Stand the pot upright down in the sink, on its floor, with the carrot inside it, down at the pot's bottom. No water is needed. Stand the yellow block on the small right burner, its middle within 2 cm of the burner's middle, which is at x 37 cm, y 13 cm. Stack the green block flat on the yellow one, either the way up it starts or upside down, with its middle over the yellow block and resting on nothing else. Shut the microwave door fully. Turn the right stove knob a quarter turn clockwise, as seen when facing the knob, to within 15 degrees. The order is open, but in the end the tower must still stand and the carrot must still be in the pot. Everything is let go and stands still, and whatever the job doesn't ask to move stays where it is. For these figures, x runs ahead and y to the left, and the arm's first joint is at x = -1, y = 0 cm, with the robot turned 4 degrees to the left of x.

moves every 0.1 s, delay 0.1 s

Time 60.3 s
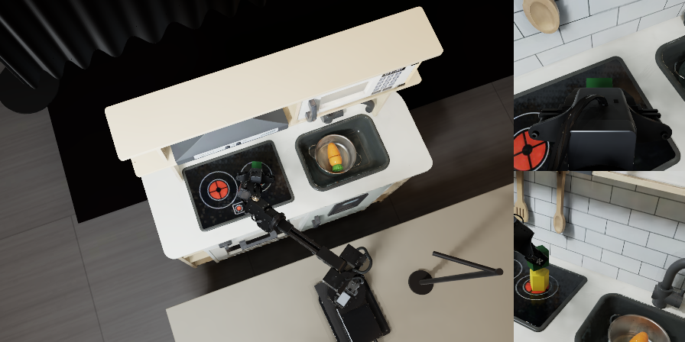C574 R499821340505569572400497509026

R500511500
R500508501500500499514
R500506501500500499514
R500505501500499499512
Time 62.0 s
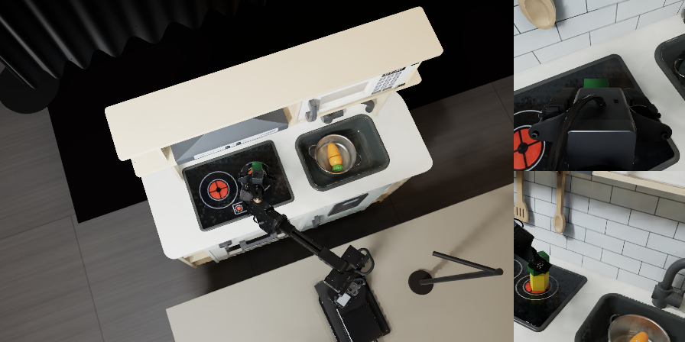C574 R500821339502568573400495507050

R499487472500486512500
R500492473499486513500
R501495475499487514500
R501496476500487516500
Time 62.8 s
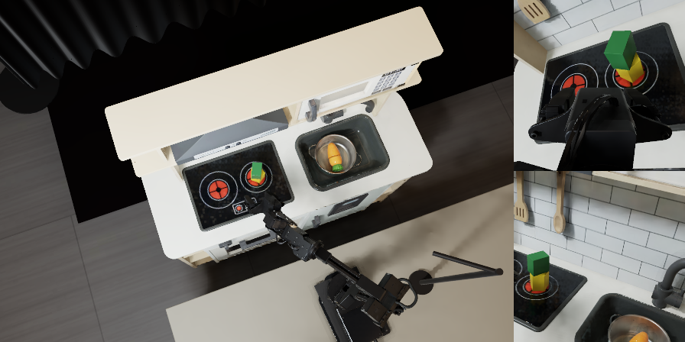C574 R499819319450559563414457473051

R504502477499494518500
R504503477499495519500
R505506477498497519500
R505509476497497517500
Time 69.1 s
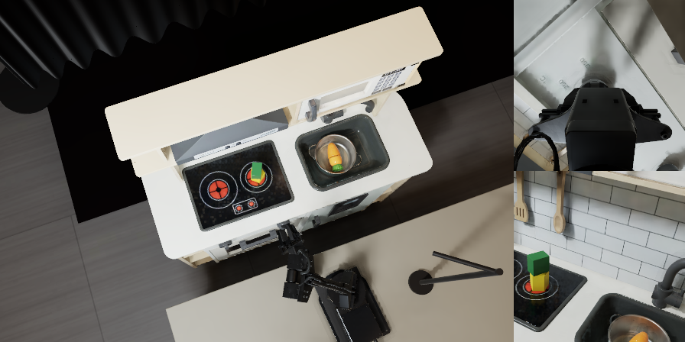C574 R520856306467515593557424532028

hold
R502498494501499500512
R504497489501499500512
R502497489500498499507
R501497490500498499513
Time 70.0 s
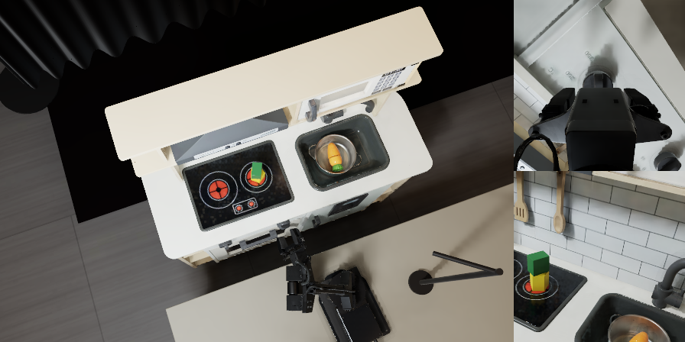C574 R521854301467512594558424530051

R501498492
R501499494
R500499497
R501500499
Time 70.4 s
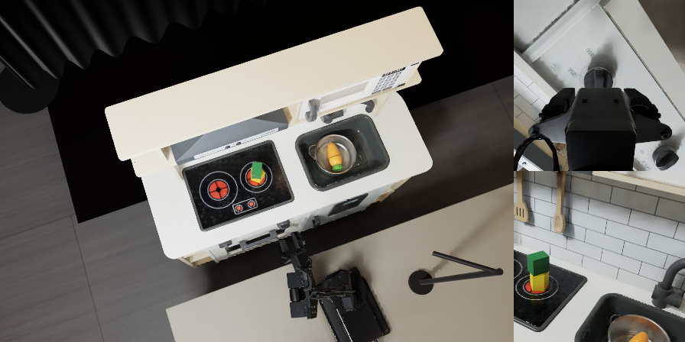C574 R521853299466512593558424530051

hold
hold
hold
hold
hold
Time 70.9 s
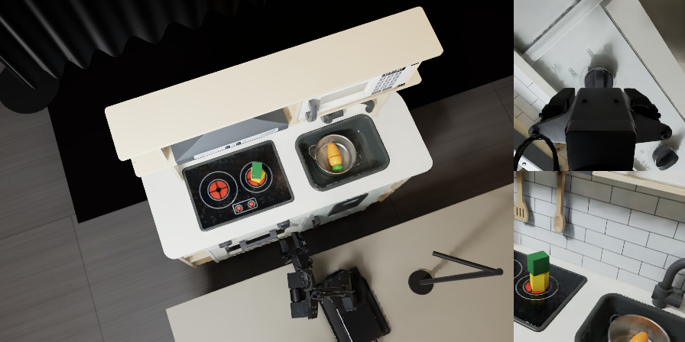C574 R522853299466512593558424531051

hold
hold
hold
hold
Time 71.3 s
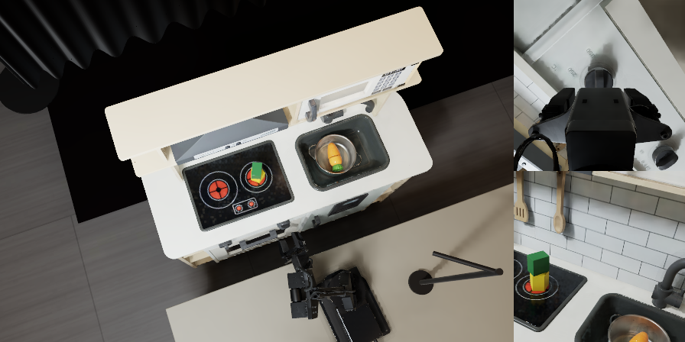C574 R522853299466512593557424531051

hold
hold
hold
hold
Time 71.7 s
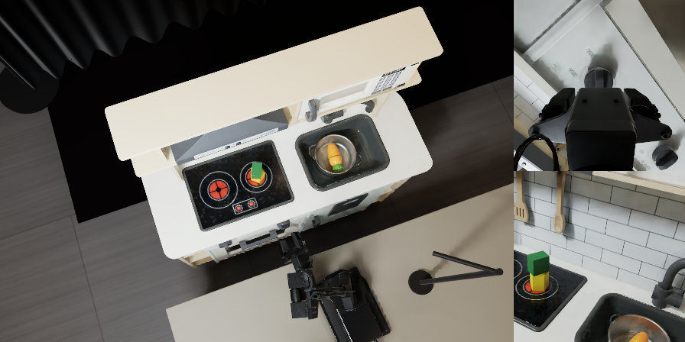C574 R522853299466512593557424531051

hold
hold
hold
hold
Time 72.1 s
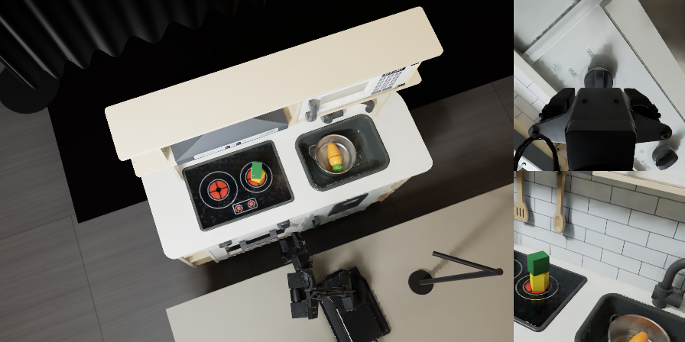C574 R522853299466513593557424531051

done
